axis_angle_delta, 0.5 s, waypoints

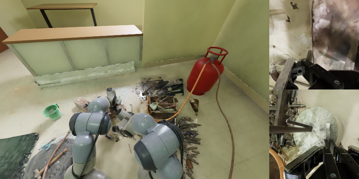R 328 -149 113, -19 -53 -83, -29 83 -47, 9. L 619 113 80, -1 -1 -100, 94 34 -2, 88. Camera -85 -66 1115, 70 -4 -71, -7 -100 -1

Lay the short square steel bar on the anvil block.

right position: 0.0 0.0 0.0; gripper: 0.0
left position: 0.0 0.0 -0.1; rotation: -0.04 -1.00 0.00 1.0; gripper: 8.8
